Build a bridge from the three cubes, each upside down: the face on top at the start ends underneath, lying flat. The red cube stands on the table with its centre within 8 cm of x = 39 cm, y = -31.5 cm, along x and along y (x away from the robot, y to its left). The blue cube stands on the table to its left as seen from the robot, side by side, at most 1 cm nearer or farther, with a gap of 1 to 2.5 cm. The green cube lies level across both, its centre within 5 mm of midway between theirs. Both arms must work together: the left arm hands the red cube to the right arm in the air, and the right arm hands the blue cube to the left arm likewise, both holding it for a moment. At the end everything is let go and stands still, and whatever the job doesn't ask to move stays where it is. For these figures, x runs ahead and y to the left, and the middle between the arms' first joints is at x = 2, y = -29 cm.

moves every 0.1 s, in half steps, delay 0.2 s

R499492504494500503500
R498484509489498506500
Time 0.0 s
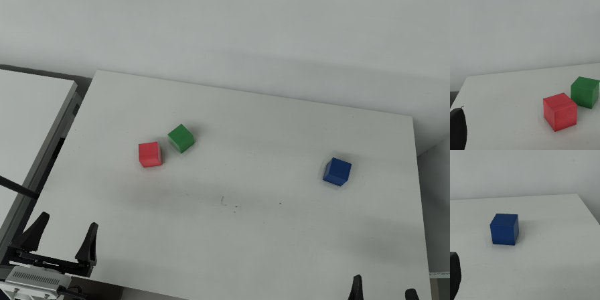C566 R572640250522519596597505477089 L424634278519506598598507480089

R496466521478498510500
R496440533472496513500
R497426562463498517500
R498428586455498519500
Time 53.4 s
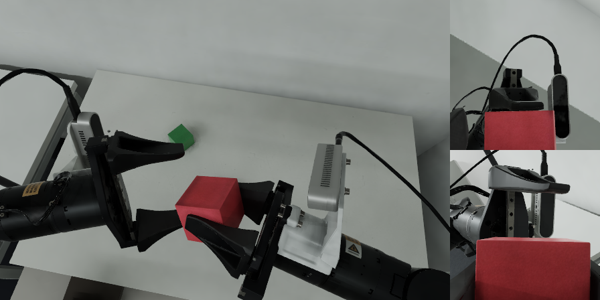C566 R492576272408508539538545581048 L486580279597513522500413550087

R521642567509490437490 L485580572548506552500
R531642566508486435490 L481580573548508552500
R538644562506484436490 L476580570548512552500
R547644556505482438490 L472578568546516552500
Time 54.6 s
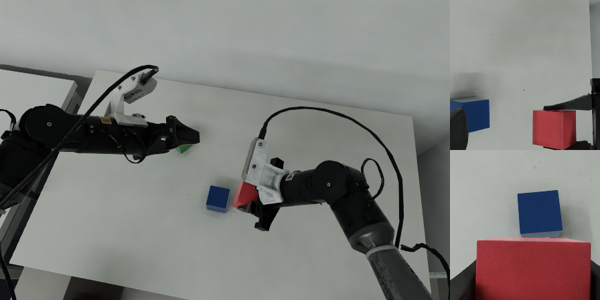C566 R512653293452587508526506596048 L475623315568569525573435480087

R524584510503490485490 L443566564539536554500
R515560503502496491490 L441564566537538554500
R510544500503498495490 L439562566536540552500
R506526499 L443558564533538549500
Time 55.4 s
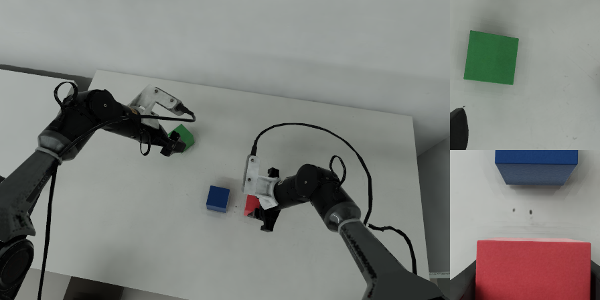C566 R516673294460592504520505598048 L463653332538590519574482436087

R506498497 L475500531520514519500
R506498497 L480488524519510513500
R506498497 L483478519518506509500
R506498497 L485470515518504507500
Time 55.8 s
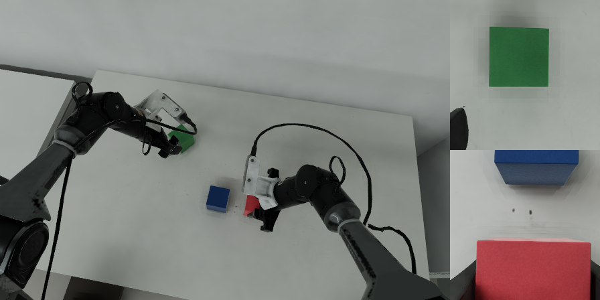C566 R516673294460592504520504598048 L461660336533593519570490429087

R506498497 L484466513516504507500
R506498497 L483466509514504508500
R506498499 L483466509514504508500
R504496499 L483464509516504507500
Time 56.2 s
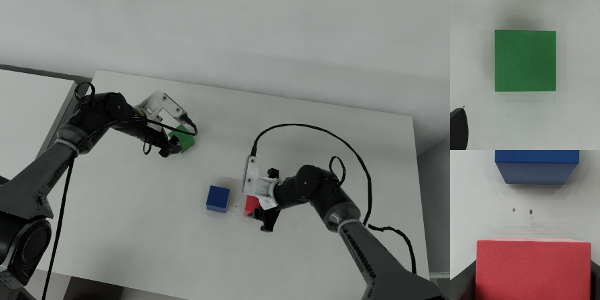C566 R516673294460592504520505598048 L461661336533592520570490429087

R502494500 L485464509516504507500
R502494502 L485464509516504507500
R502494502 L485464509516504507500
R502494500 L485464509516504507500
R504494499 L483464509514504508500
R502494502 L487466506513502504500
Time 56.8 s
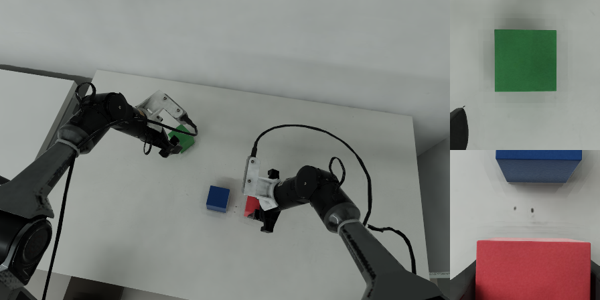C566 R516673294460592504520505598048 L460660337531593521569493428087

R502494502 L493474505509502502500
R502494502 L493480503506502501500
R502494502 L493484503506502501500
R502494502 L494484503506502501500
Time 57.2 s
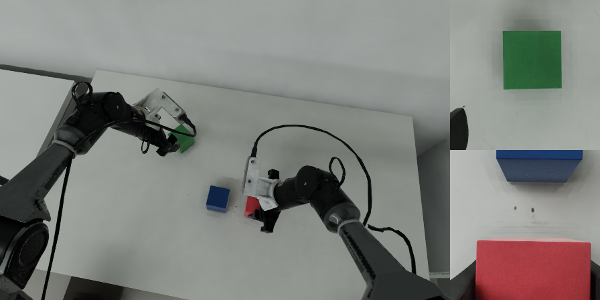C566 R517673294460592503520505598048 L460659337531592523569495428087

R502494502 L494484503
R502494502 L494482503
R502496500 L494482503
L494484503
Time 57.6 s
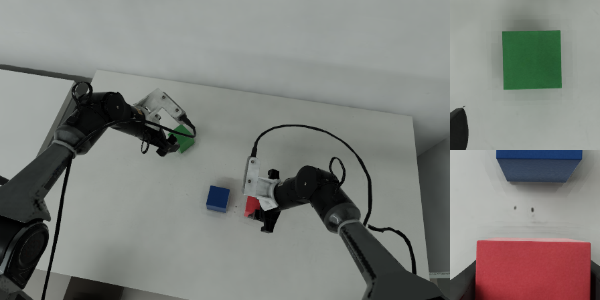C566 R517673294460592504520504598048 L460659337531592523568495427087

L494484503
L494482503
L494482503
L494484503
L494484503
L494482503
R494502503 L494482503
R491504504 L494484503
R489506504 L494484503
R487508506 L496484503
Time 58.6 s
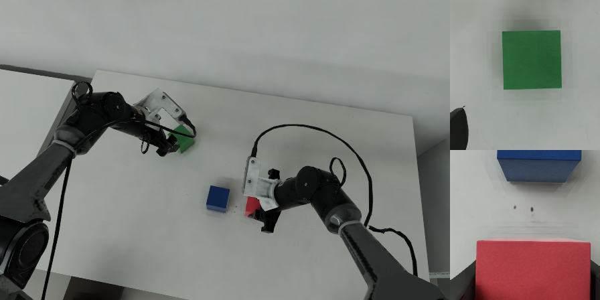C566 R516673294461592504519504598048 L460659337531592523568495427087

R485510509502502500490 L496482503
R486512511 L494484503
R484512511 L494484503
R484512511 L494484503
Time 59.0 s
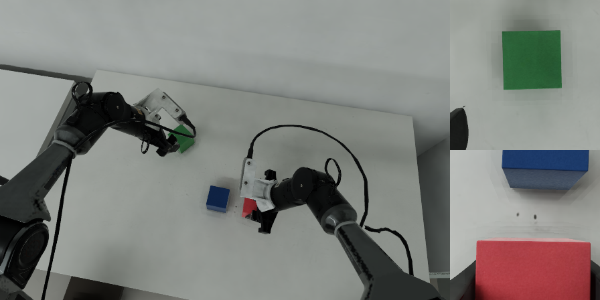C566 R514674294461592505518503598048 L460659337531592523568495427087

R484510513 L494484503
R484508513500504500490 L494482503
R484508513 L496486503
R484508513 L496492501
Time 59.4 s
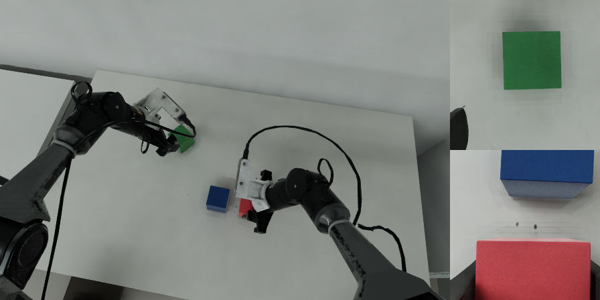C566 R512675294461592505518503598048 L460658337531592523568496427087

R486510513 L496496501
R486512513 L496496501
R488510512502504500490 L496496501
R492512510 L496496501
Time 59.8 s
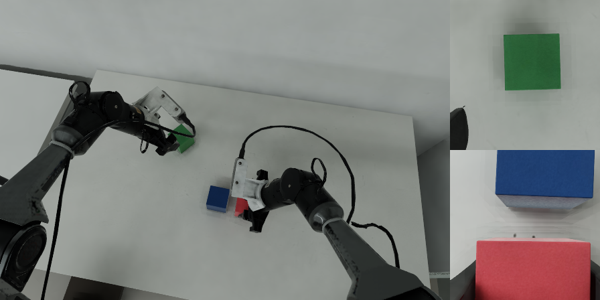C566 R510677295462592505518503598048 L460657337531592524568496427087

R496514509 L496498501
R497516507
R499520504 L496498501
R498522502 L496498501
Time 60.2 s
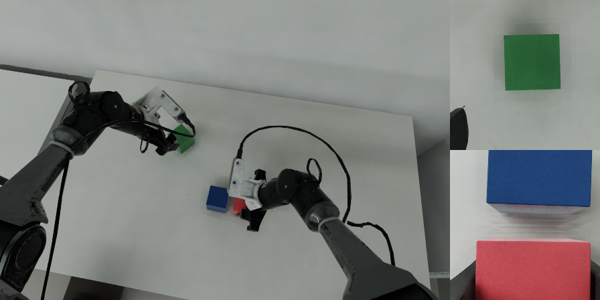C566 R510678296462592506519501598048 L460657337531592524568496427087

R498522500
R498522500 L496498501
R498524500
R500528500
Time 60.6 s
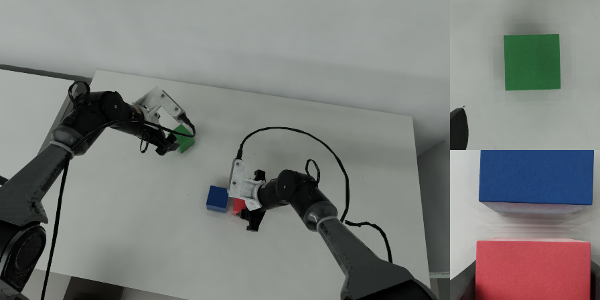C566 R509680296462592507519501598048 L460657337531592524568496427087

R500500500500500500490
hold
hold
hold
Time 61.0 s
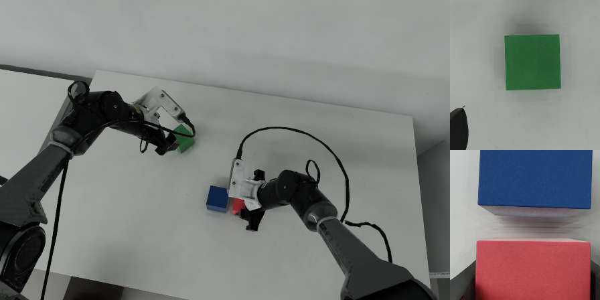C566 R509680296461592507519500598048 L460657337531592525568497427087

R500504500500500500540 L505514507
R500504500500500500540 L512528512500498502500
R502494500500500500534 L522548518
R504482501500500500514 L529568523498496500500
R510462500 L537576524
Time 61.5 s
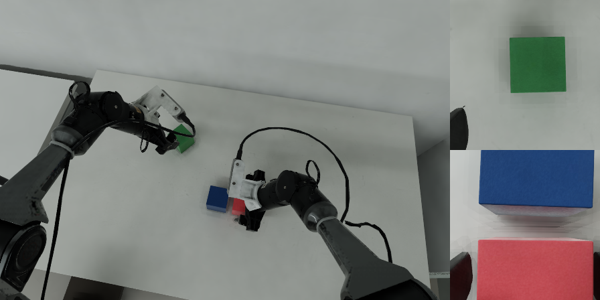C566 R509680296461592507519500598087 L460659339530592526569498427087

R513440502 L537576524
R518416501 L535564522
R525402502 L532554520
R526402499502504502500 L528536517
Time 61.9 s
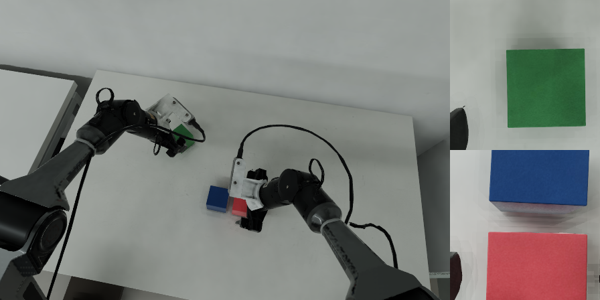C566 R510673296462592507518500598088 L464672342529593525569498428087

R524410500 L523524514
R520426498502504502500 L518512511
R516440501502504502500 L518504509
R513454502502506502500 L515500505
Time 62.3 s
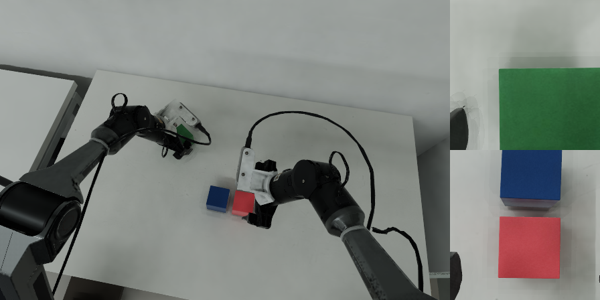C566 R514659295461592509519498598088 L466679344529593525570498428087

R509464504502506502500 L515496505
R507474505 L515496503
R505480507 L513496504
R505486507 L513496504
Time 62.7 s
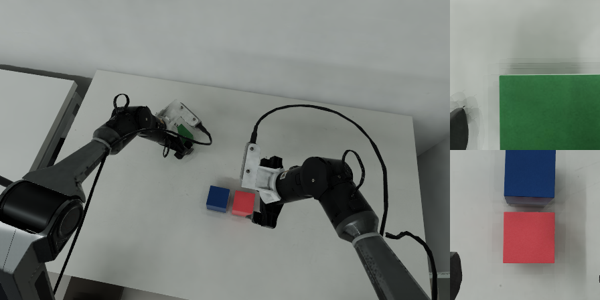C566 R515654295462592510520497598088 L466679344529593525570498428087

R503488507 L513496504
R503490507 L513496504
R503490507 L513494504
R503490507 L511496502
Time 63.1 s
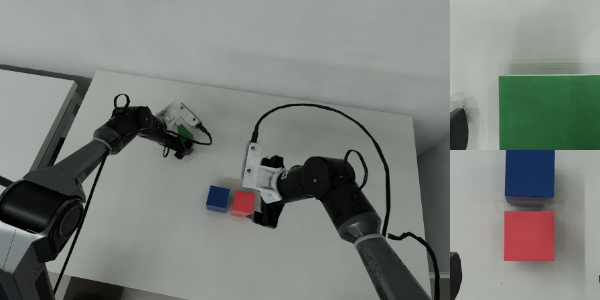C566 R515653295462592510520497598088 L466679344529592525570498428087

R503492507 L506496501
R503492507 L504498499
R501492508 L504498499
R501494506 L504498501
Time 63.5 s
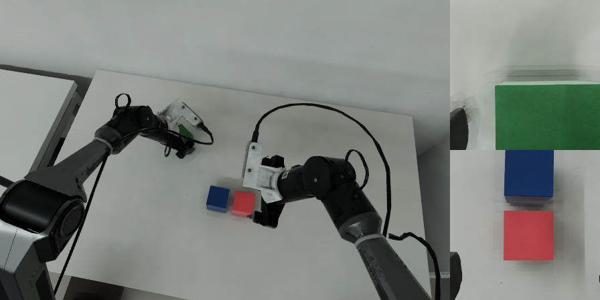C566 R516653295462592510520497598088 L467679345529592525569498428087

R501494506 L504498499
R501494506 L504498499
R501494506 L504498499
R501494506 L504498499
R501494506
R501494506
R501496504
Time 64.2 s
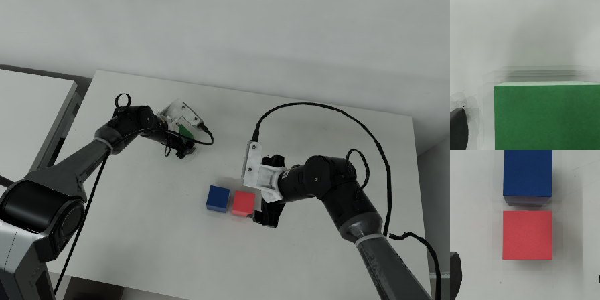C566 R516652295461592511520497598088 L467679344529592525569498428087

hold
hold
hold
L500500502500498500460
L500500502500498500460
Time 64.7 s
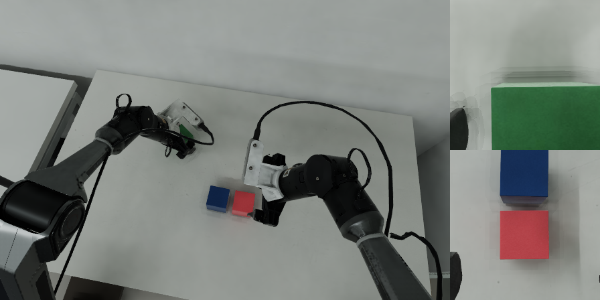C566 R516652296461592511521497598088 L467679344530592525569497428087

L500500502500500500460
L498500500500500500460
L498502500500500500460
L498502500500500502460
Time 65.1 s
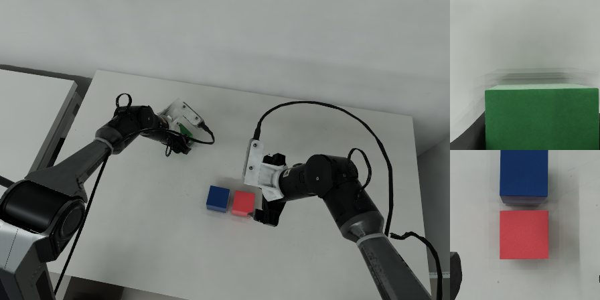C566 R516652296461592511521497598088 L468678345530592525570497429048

L498502500500500502460
hold
hold
hold
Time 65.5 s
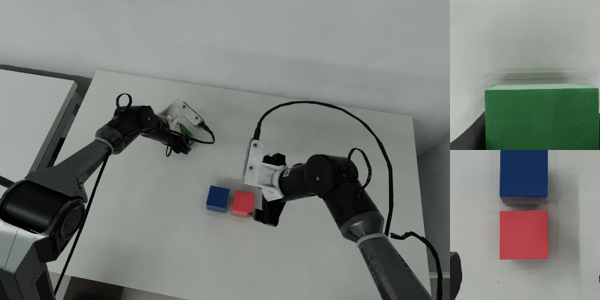C566 R516652296461591511521497598088 L468678344530592525570497429048

hold
L498492500
L500484500
R498492500501502504500 L504460501500500498490
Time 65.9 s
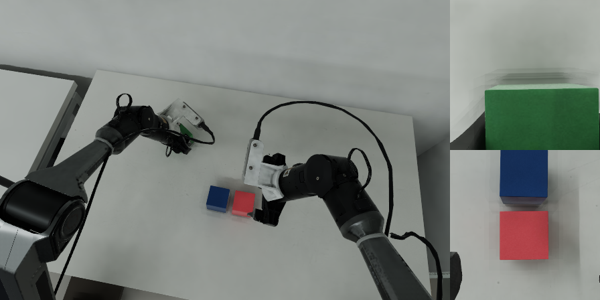C566 R516652296461591511521497598088 L468679345529592526570498429048

R496482499501506508500 L508440499497500496490
R493458497503512516500 L522408488496494489490
R491440494504516522500 L533384480494490481490
R490422488506520531500 L552368464492484469490
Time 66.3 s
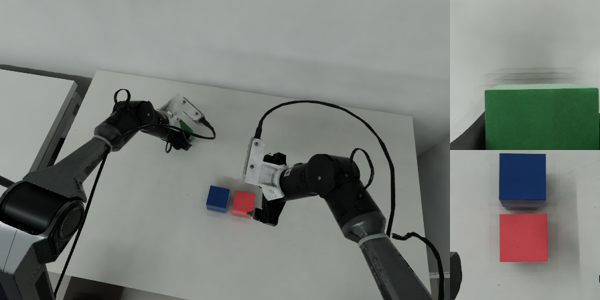C566 R515649296458590513524497597088 L469672346531592526571496430048

R487410484505524536500 L568360451488478457490
R486402480503524540500 L578358437483476450490
R486396480504524542500 L583360430480476447490
R488396478504524544500 L581362422475478444490
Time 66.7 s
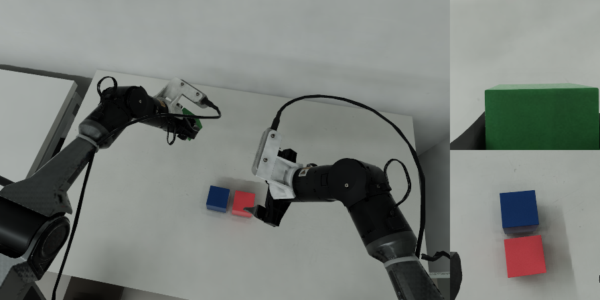C566 R514631294443579524538499593088 L480648339546584528577477441048

R489394476504524546500 L580364418473480442490
R489392474504522546500 L575366411471482440490
R491390471505520548500 L572368405466484439490
R492388469505518548500 L565372400462488440490
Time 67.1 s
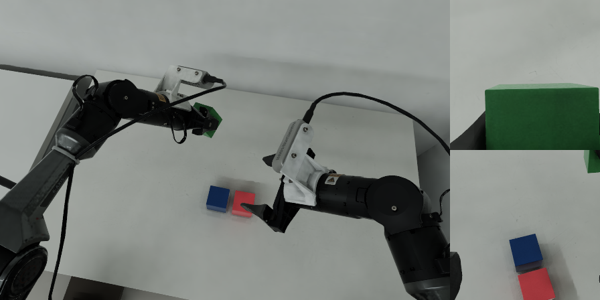C566 R513615290432564535548504588088 L490628329564572527574452453048

R494390467505516550500 L561376399458490441490
R495390462503514550500 L552378397456492441490
R497392462503512550500 L546380396454496441490
R498394458505510550500 L537382395453498442490
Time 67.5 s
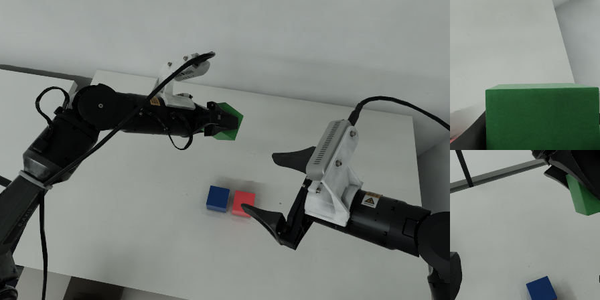C566 R512595284422544545554511583088 L500607314581554523558425470048

R500396457505510550500 L532382398451500444490
R504400455505508550500 L524384400449504444490
R506402454505506550500 L517386405447504445490
R506412456504504546500 L509390407445508447490
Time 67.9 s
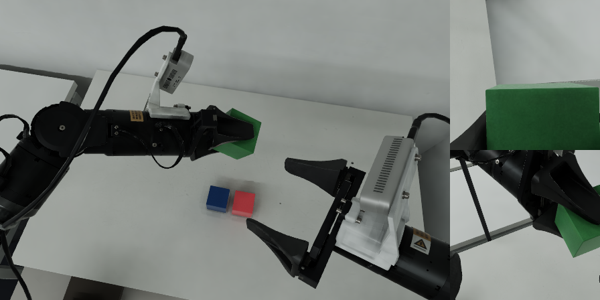C566 R512576273417521551555518582088 L504587297593532515534407489048

R507420460502502544500 L504394410443510447490
R507440474499500537500 L497404419444512451490
R510454486498500531500 L493414428447514457490
R508472501495500525500 L494434446453514464490
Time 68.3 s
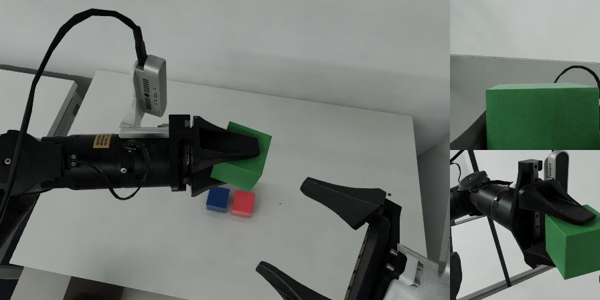C566 R513560262415500553552522583088 L504568280599509507508401512048

R508484511494500521500 L497450462460512471490
R508494521491500518500 L500470480468510480490
R509498529490502514500 L504482491473508485490
R511504535488502512500 L508494501476508490490
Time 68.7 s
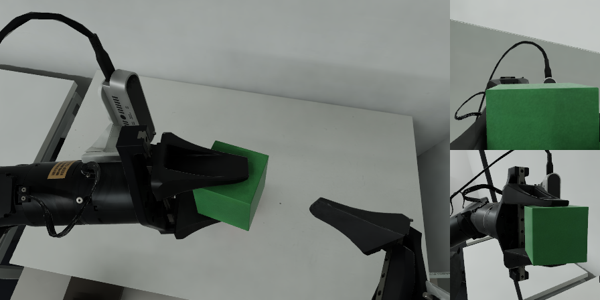C566 R513555256415492552549523584088 L502557269600493503493404528048

R509506537488502510500 L511500506480508491490
R509508539490502510500 L512504512482506493490
R509508539490502510500 L515508514485506495490
R509508539490502510500 L515510514485506497490
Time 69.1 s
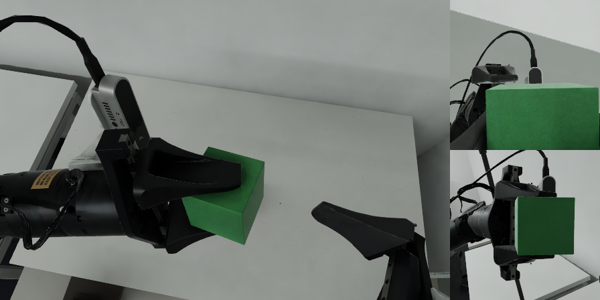C566 R513554256415491552549524584088 L501555267599490502490406533048

R509508539490502510500 L515510514487504496490
R509508539490502510500 L515510514487504496490
R509508539490502510500 L515510515487504496490
R509508539490502510500 L515510515487506496490
R508506531493502507500 L515510515487506496490
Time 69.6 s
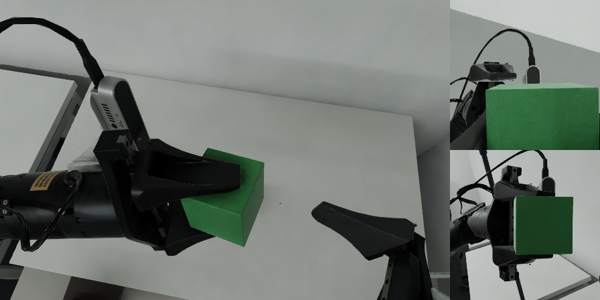C566 R513554256415490552548524584088 L501554267599490502489406533048

R507506529495504505500 L515512515487506496490
R506506521 L515512515487506498490
R505504515 L515512515487506498490
R502504512 L515512515487506498490
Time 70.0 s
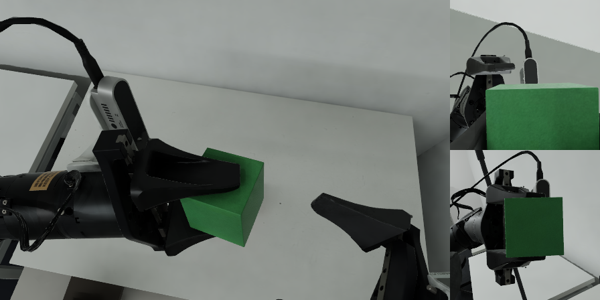C566 R514554258416489552548528583088 L501554267599489502489406533048

R502502510 L515512515487506498490
R502502510 L515512515487506498490
R502502510 L515512515487506498490
R502502510 L515512515487506498490
R502502510 L515512515489506498490
R502502510 L513512514489504498490
R502502510 L512512512489504498490
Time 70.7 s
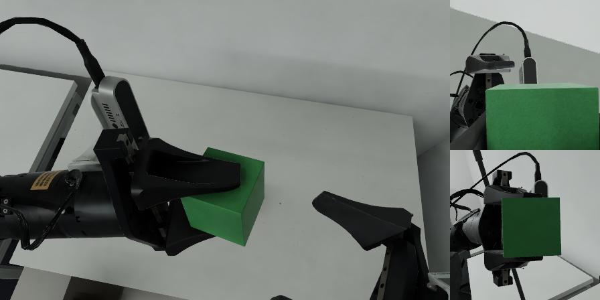C566 R514554258416489553548528583088 L501554267599489502489407534048

R501502508 L513512514490504500490
R501502506 L513512514492504499490
L513510514492504499490
L513510514492504499490
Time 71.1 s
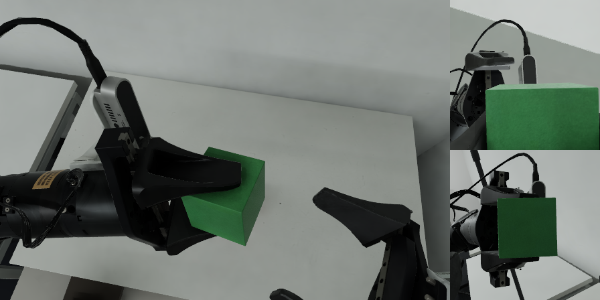C566 R514555260416489553549529583088 L501554267599489502489407535048

L513510514492504499490
L512510512492504499490
R489498508502496500500 L513510514492504499490
R481494516504494499500 L513510514492504499490
R466490525506492499500 L512510512492504499490
R456484526508492501500 L512510512492504499490
R450480526508494501500 L513510514492504499490
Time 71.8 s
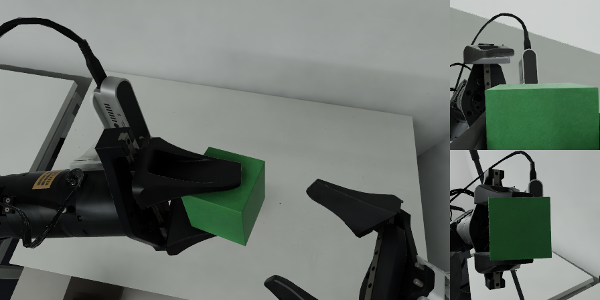C566 R512555263415489551547529584088 L501554267599489502489407535048

R447480522508496501500 L513510514492504499490
R452480517508498499500 L513510514492504499490
R456478506508498499500 L512510512492504499490
R467478498508500499500 L512510512492504499490
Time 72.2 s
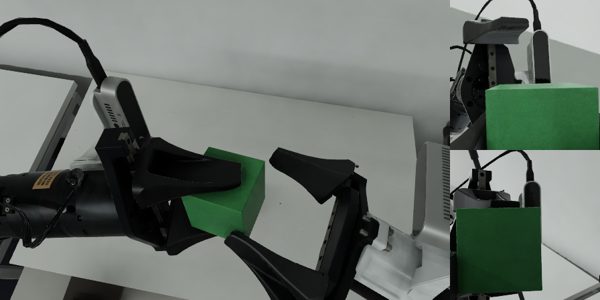C566 R503556270414488549544529585088 L501554267599489502489407535048

R476480492509500496500 L510508510494504499490
R485480486509498496500 L507506507493504497490
R490478481509498496500 L507504505495504497490
R494480477509498496500 L507506505496504499490
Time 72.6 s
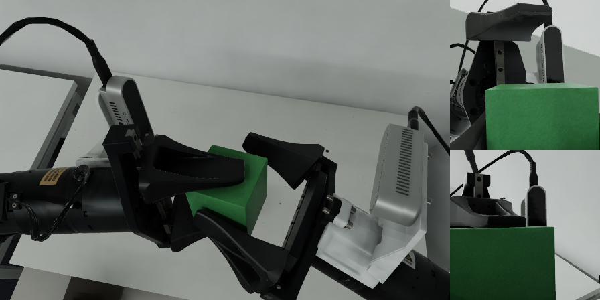C566 R498555274414488550545530584088 L502555268599489502489407536048

R495480474509498496500 L507508507
R497480474509496496500 L507508507
R499480474509496496500 L507508507
R499480474510496498500 L507508505
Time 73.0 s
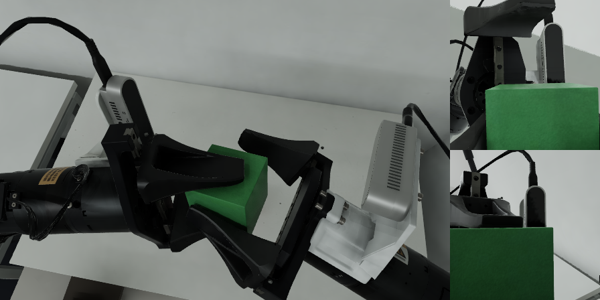C566 R497555274414489550545530584088 L502555268599488502488408537048

R499480474510496498500 L507508505
R499480474509496496500 L507506503
R499482474509496496500 L504504501
R499480474510496498500 L504504501
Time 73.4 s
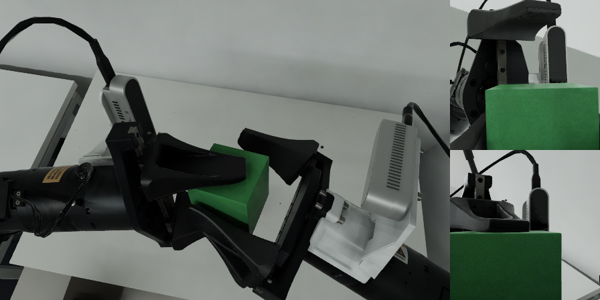C566 R497555274414489550545529584088 L502555269599489502489408537048

R501482473510496498500 L504504501
R501482473509496496500 L504504501
R499482474507496497500 L504504501
R499482474507496497500 L504504499
R501482473507496497500 L504504499
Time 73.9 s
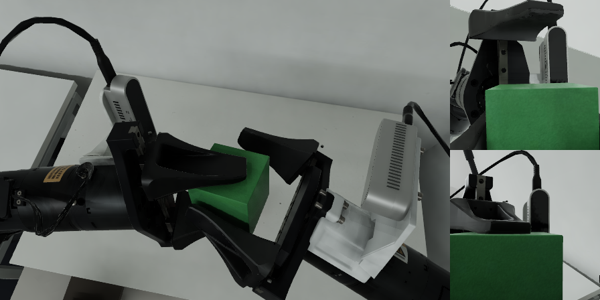C566 R497555274414488550545529584088 L502555269599489502489408538048

R501480471508496499500 L504504499
R501480473510496498500 L504504501
R501480471510496498500 L504504501
R501482471509496496500 L504504501
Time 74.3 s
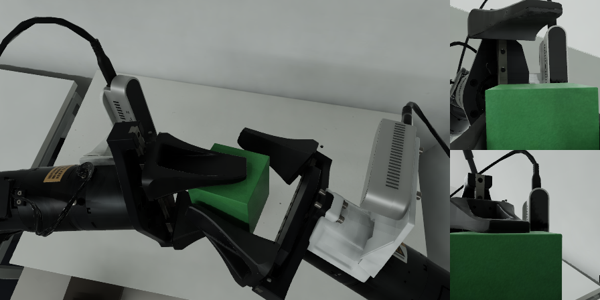C566 R497555274414489550545529584088 L502555269599489501489408538048

R501482473507496497500 L504504499
R501482473508496499500 L502502500
R501480471508496499500
R501482471509496496500
R501482471509496496500
R501480471510496498500
R499482474509496496500
R501482473509496496500
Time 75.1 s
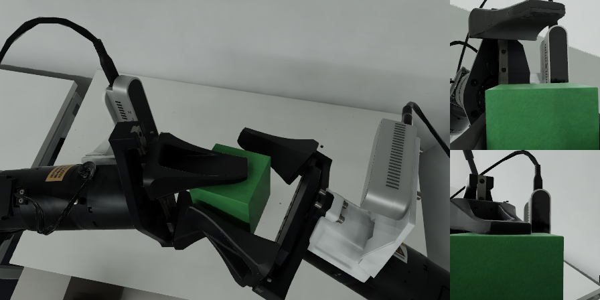C566 R497555274414489550545529584088 L503555269599488501489408538048

R501482471508496499500
R501482471508496499500
R501482473509496496500
R498480468509496496460
R495478462508496499460
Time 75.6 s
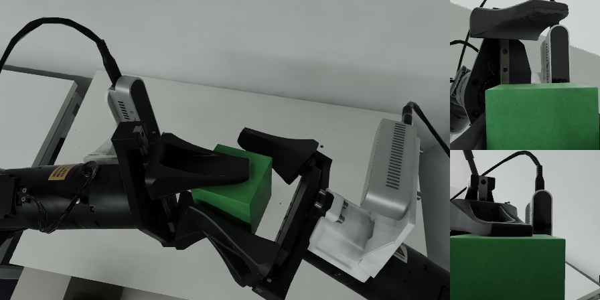C566 R497555274414489550545529584088 L503556269599488500489408538048

R492478459508496499460
R497476460509500496460 L497496494
R499478464509500496460 L497496494
R502478469510500498460
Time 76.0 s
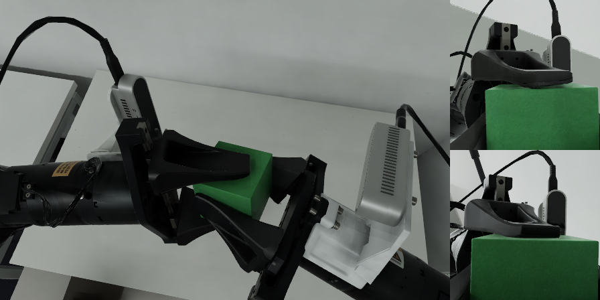C566 R496555272413489549544530585049 L503556269599489500489409539048

R503480471510500498460
R503480473509500496490
R503480473509500496490
R503480473510500498490
